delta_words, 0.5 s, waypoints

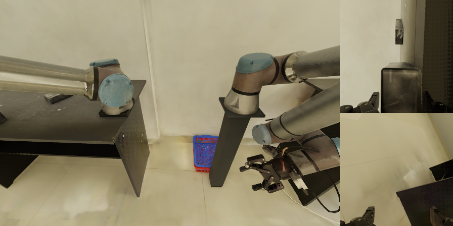R 293 556 285, -77 64 4, -55 -69 47, 87. L -851 367 372, -6 0 100, 1 100 0, 71. Camera 1115, -2 59 81, 100 3 0

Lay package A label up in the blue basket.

R open 1 L left 1 up 9 away 1 tipaway 0 close 61
